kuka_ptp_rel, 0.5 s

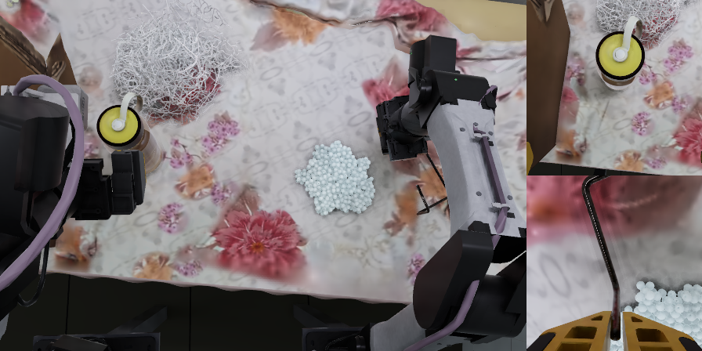R joints -8 110 86 -63 0 75, 368 -277 84, 4 -1 -100, -99 -13 -4, 5. L joints -16 77 99 -85 -6 -14, 271 173 321, 48 -1 -88, 1 -100 2, 94. Camera 155 3 851, 19 -7 -98, -2 -100 7

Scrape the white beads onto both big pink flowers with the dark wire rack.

R: PTP_REL {A1 3.50, A2 -1.90, A3 -5.66, A4 3.12, A5 1.95, A6 2.46}
R: GRIP(0.0)
